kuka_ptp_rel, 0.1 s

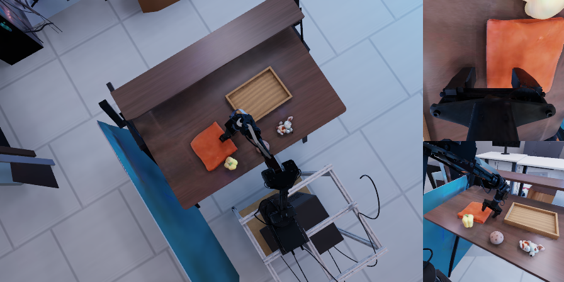R joints -4 28 5 26 66 -30, 354 39 18, -9 41 -91, -19 89 42, 49. Camera 239 168 1171, 11 -5 -99, -45 -90 0

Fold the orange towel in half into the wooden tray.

PTP_REL {A1 0.08, A2 0.41, A3 0.05, A4 0.10, A5 -0.41, A6 -0.14}
